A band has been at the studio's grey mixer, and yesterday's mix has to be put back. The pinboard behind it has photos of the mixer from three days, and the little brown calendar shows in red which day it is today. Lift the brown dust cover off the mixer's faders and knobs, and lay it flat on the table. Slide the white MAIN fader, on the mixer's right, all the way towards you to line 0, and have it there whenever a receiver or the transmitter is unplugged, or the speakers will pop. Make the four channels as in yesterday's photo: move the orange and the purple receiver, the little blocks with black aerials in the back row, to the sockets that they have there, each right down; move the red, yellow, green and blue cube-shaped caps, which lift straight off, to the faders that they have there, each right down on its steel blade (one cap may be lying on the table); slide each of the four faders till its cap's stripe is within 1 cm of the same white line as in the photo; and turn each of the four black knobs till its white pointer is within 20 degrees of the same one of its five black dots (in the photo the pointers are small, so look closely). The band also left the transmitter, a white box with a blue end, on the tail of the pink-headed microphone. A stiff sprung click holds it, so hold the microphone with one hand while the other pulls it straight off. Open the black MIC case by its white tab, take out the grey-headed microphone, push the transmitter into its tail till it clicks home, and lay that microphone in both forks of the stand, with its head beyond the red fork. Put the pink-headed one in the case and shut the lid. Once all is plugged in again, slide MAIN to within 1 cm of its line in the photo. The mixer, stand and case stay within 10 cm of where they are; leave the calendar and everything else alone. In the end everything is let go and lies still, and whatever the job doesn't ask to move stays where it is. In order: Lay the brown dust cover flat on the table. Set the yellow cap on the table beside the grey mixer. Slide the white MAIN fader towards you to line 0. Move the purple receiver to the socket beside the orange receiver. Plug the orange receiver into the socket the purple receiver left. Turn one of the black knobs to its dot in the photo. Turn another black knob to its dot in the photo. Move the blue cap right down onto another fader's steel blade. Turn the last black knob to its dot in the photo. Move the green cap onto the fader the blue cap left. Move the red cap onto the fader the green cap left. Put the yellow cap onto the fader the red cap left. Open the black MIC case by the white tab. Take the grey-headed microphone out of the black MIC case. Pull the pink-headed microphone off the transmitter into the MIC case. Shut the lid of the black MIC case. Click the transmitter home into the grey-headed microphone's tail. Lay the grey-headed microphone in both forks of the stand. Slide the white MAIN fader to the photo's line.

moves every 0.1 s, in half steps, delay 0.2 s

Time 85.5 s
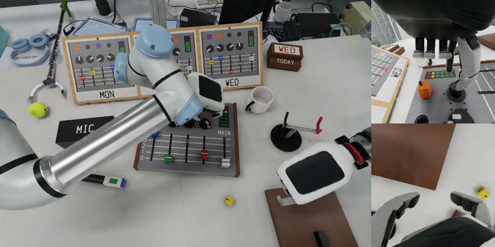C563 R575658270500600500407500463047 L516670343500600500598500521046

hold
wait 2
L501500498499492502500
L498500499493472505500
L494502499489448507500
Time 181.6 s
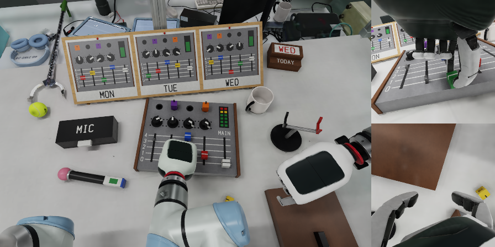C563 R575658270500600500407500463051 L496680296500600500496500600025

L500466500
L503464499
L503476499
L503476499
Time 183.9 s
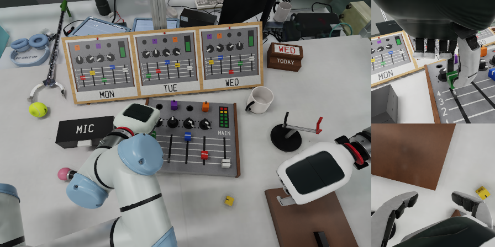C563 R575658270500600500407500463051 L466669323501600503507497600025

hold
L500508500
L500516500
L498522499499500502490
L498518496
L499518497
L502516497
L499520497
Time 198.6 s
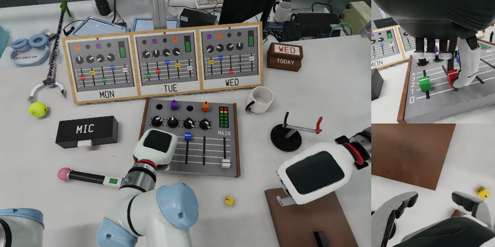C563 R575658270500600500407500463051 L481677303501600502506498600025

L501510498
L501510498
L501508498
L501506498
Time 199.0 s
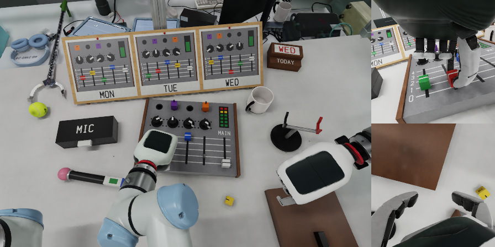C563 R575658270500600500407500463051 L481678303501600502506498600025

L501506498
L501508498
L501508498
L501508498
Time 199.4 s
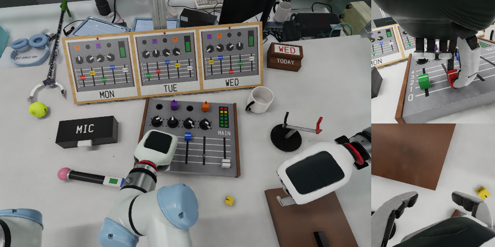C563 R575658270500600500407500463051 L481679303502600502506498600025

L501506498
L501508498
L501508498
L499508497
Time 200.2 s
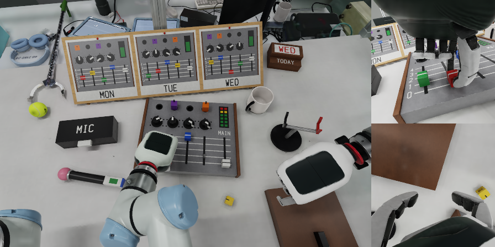C563 R575658270500600500407500463051 L481681303501600502506498600025

L501500498
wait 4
L502500513
L502500524
L502500529
L502498529
L503498532
L502498529
L502498529
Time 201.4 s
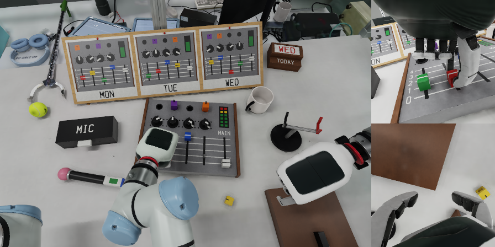C563 R575658270500600500407500463051 L481681307501600502506498600025

L502498529
L503498532
L503498527
L501498519
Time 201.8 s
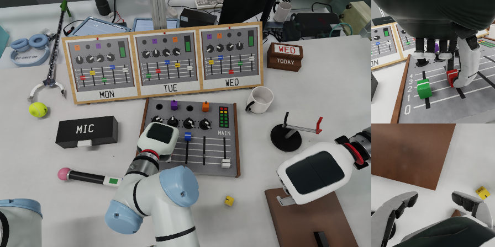C563 R575658270500600500407500463051 L481681312501600502506498600025

L501498514
L500498507
L501498505
L501498503500500500533
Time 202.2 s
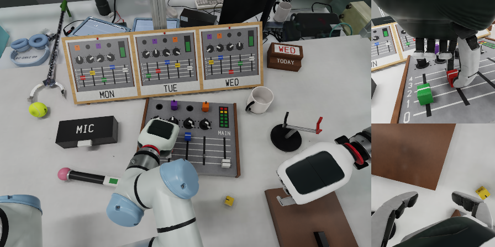C563 R575658270500600500407500463051 L481681315501600502506498600025

L501498503500500500533
L501500503500500500520
L501500503500500500506
hold
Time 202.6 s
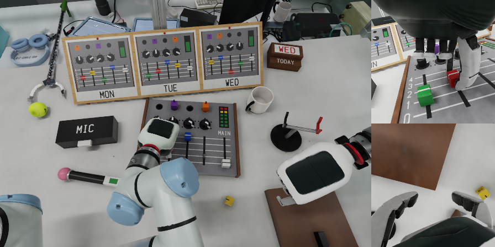C563 R575658270500600500407500463051 L481681315501600502506498600045

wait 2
L500488500
L500476500
L500474500
L500474500
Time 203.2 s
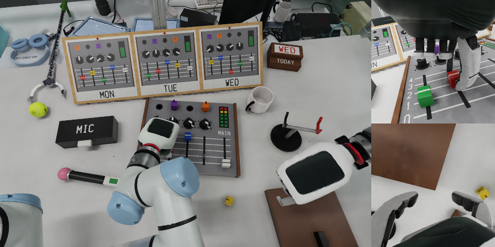C563 R575658270500600500407500463051 L482680316501600502506498600046

L500472500
L500472500
L500472500
L500472500
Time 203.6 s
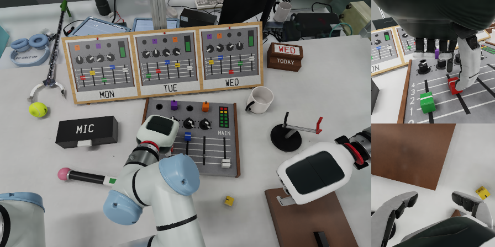C563 R575658270500600500407500463051 L481675315501600502506498600046

L502474501
L500486500
L500496500
hold
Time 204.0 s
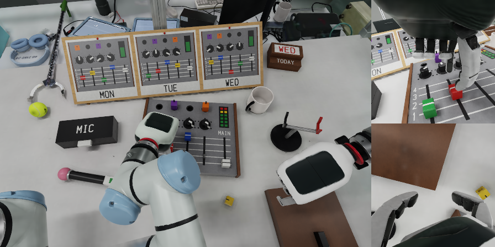C563 R575658270500600500407500463051 L482671315501600502506498600046

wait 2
L516508488499504495500
L556526456495512481500
L611546409491522464500
L647550370486528453500
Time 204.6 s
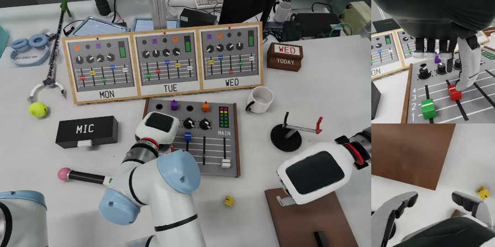C563 R575658270500600500407500463051 L483671315503600501507498600046

L655536352483530449500
L631516361485528454500
L589504399491520467500
L541500450497510485500
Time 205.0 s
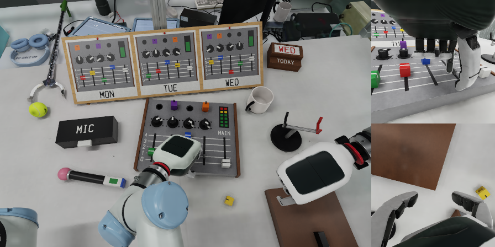C563 R575658270500600500407500463051 L508678293530595491524502597046

L511500485
hold
hold
hold
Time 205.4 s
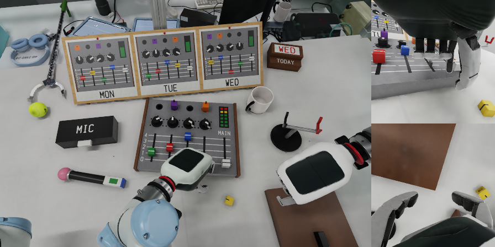C563 R575658270500600500407500463051 L516678284539591486530501595046

L520506482497504494500
L562518446493512480500
L596524410490520469500
L588522412492518470500
L545510450496510484500
L512506484
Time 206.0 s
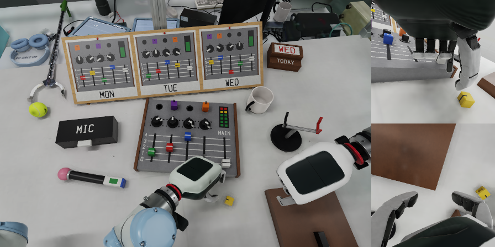C563 R575658270500600500407500463051 L527681274549585479538501593046

hold
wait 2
L500510500500504500500
L501518498500506500500
L505524499
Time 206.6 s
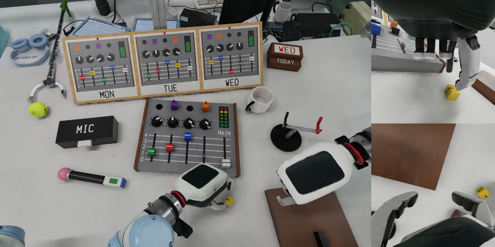C563 R575658270500600500407500463051 L531681270553582477540500591046

L508524498
L511526497
L515526495
L511516497
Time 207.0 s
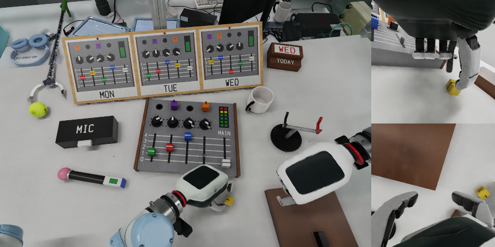C563 R575658270500600500407500463051 L532686270552582476543500590046

L511512497
L508510498
L509512496
L508510498
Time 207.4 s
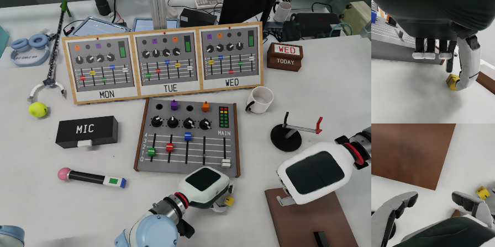C563 R575658270500600500407500463051 L533689269552582476543500590046

L505504499
hold
L502498501500500500491
L502498501500500500491
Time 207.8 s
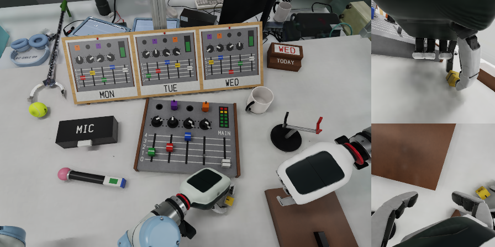C563 R575658270500600500407500463051 L534691268552582476543500590046

L502498501500500500483
L500498500500500500483
L500500500500500500483
L500500500500500500484
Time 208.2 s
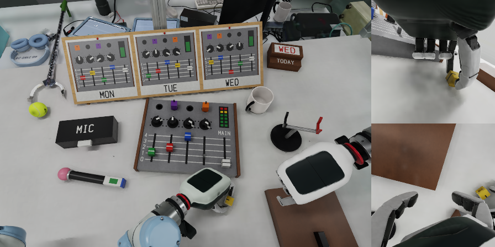C563 R575658270500600500407500463051 L534691268552582476543500590032

L500500500500500500486
L500500500500500500491
L500500500500500500491
L500488500500500500491
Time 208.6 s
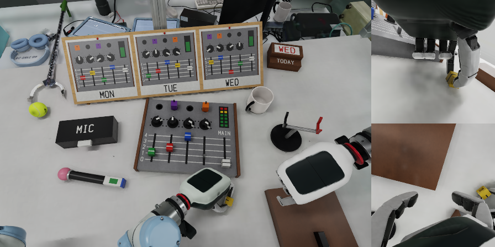C563 R575658270500600500407500463051 L534691268552582476543500590025

L500478500
L500466500
L502466501
L502476501
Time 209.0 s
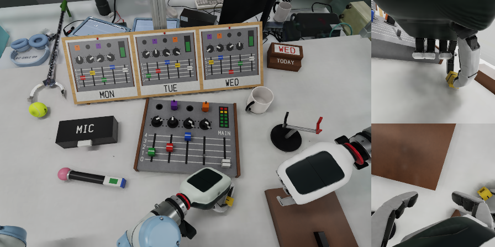C563 R575658270500600500407500463051 L534688268552582476543500590025

L500478500
L499474502
L500464500
L502476501
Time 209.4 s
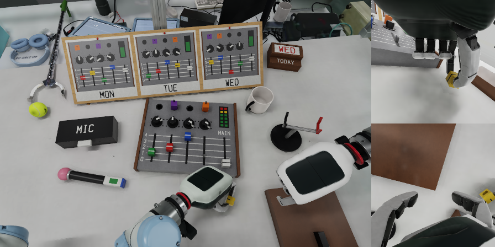C563 R575658270500600500407500463051 L534684268552582476543500590025

L500488500
hold
hold
hold
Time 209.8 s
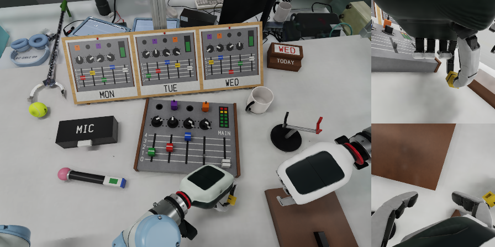C563 R575658270500600500407500463051 L534680268552582476543500590025

hold
L496506507503498506490
L487524527510492522490
L472542548520486542490
L451542564529482561490
L431520571536482574490
L419484568537484579490
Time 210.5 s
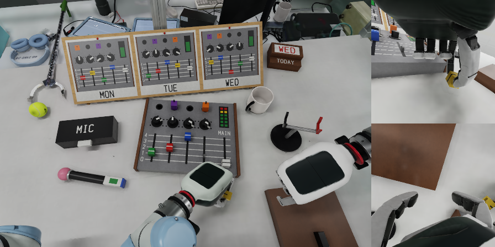C563 R575658270500600500407500463051 L531685274538591485538500593025

L419452559535488576490
L430434545527492564490
L455444529519496543490
L481470512510498519490
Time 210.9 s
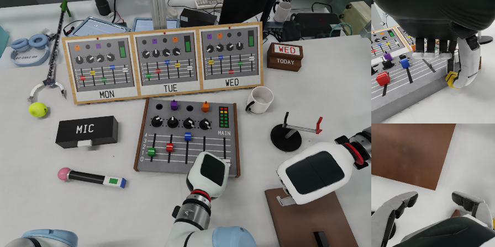C563 R575658270500600500407500463051 L517682286492599508530494595025

L496494502
hold
hold
hold
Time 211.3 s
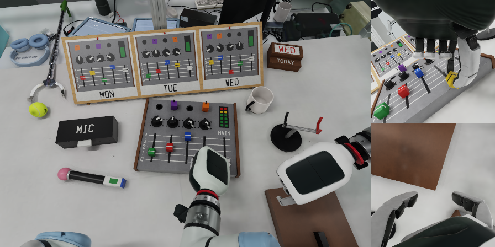C563 R575658270500600500407500463051 L513676289479597514530492595025

L491508495498498503490
L473524487496496514490
L445544475494490527490
L422552466496486539490
L406546462498484547490
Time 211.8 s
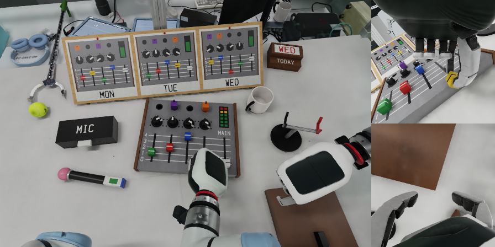C563 R575658270500600500407500463051 L509679287474596512528495596025

L402528462504484553490
L411508467507488555490
L427490474510492554490
L450478483512496551490
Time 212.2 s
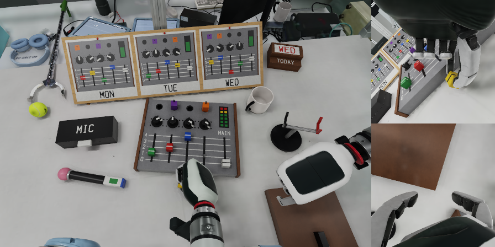C563 R575658270500600500407500463051 L493686281446583508519503598025

L469472486513500542490
L486474492511502532490
L496482495507504520490
L501492498504502509490
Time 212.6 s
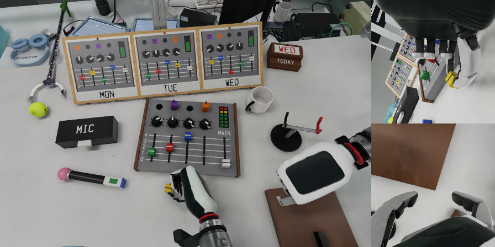C563 R575658270500600500407500463051 L483683277423562512516501599025

L503496499
hold
hold
hold
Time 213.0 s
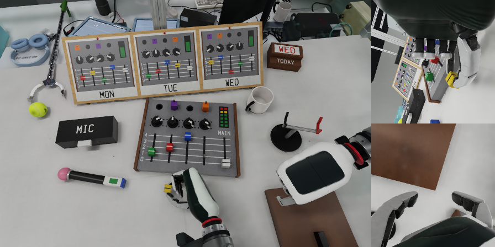C563 R575658270500600500407500463051 L483681277419557515518499598025

L500512500
L500524500
L502524501
L502520501
L501520503
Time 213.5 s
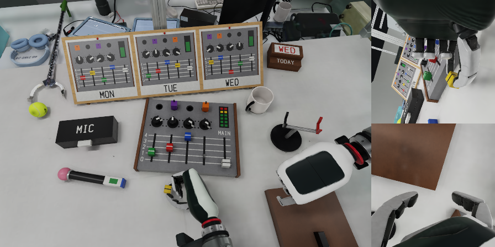C563 R575658270500600500407500463051 L483684277419557515518500598025

L501524503
L502520504
L502512501
L502508501
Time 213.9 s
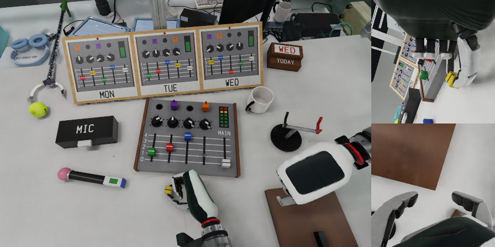C563 R575658270500600500407500463051 L483688277419557515518500598025

hold
hold
L501500503500498500525
L499500502500498500525
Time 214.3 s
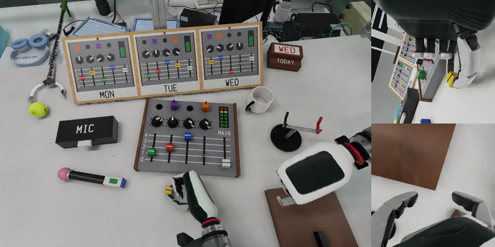C563 R575658270500600500407500463051 L483689277419557515518500598025

L499500502500500500515
L500500500500500500505
hold
hold
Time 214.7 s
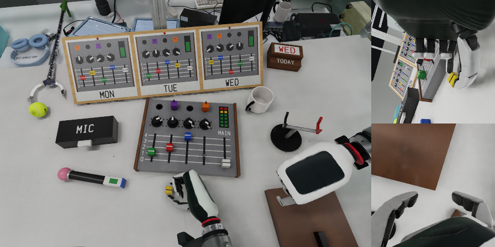C563 R575658270500600500407500463051 L483689277419557514517499598038

hold
L500486500
L500474500
L498468499
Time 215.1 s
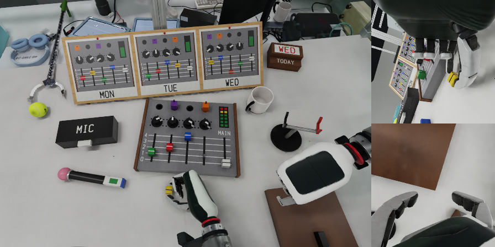C563 R575658270500600500407500463051 L483689277419557514517499599038

L498480499
L498480499500500500512
L498476499500500500512
L498468499500500500508
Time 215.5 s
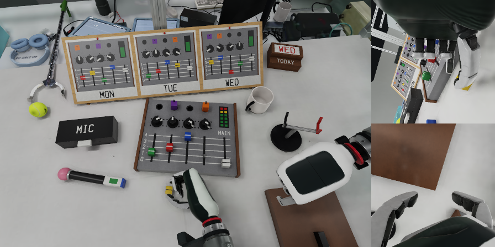C563 R575658270500600500407500463051 L483684277419557514517499599040

L498478499
L498490499
hold
hold
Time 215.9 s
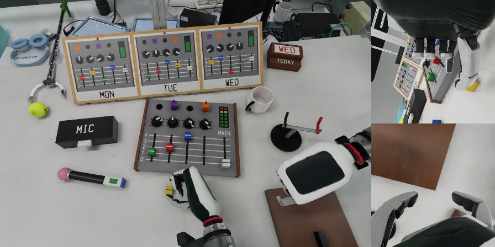C563 R575658270500600500407500463051 L483680277419557514517499599046

hold
L498504499499500497500
L497508498497498489500
L492514498497494477500
L489518498494492466500
L490518501495490458500
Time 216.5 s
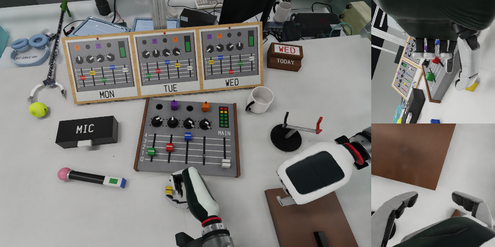C563 R575658270500600500407500463051 L483680277421561513516500599046

L493512500493492452500
L495506501495492449500
L499498502492494449500
L502490504493494452500
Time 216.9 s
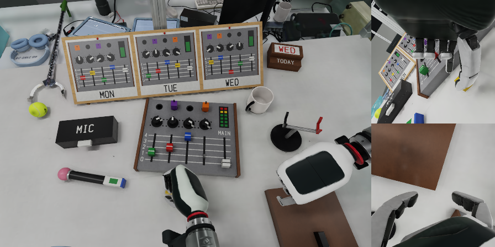C563 R575658270500600500407500463051 L482683276440580507511500599046

L502484504495496458500
L502482504498498467500
L501488503499498478500
L501494503498500492500
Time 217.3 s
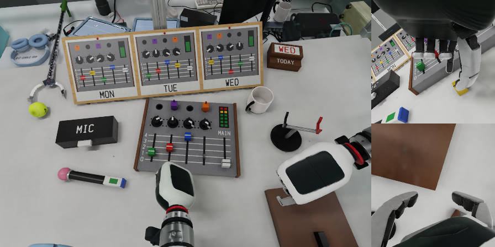C563 R575658270500600500407500463051 L482681277465594502508501600046

hold
hold
hold
hold
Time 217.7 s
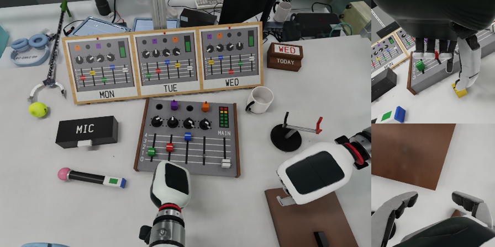C563 R575658270500600500407500463051 L482680277471596501508501600046

L499504502500498488500
L497510501498500467500
L496506500497500445500
L496496500499502451500
L498492499499500474500
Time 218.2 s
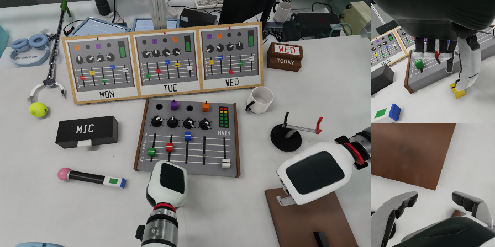C563 R575658270500600500407500463051 L482681277483599501508501600046

L500498500500502493500
hold
hold
hold
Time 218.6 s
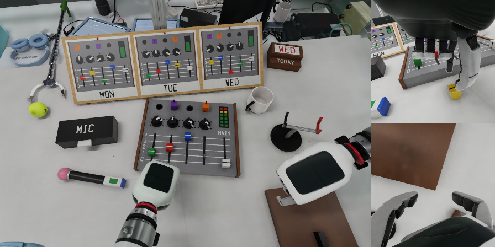C563 R575658270500600500407500463051 L482680277500600500508500600046

hold
L498512499
L498524499
L498532499
L497532501
L498532499
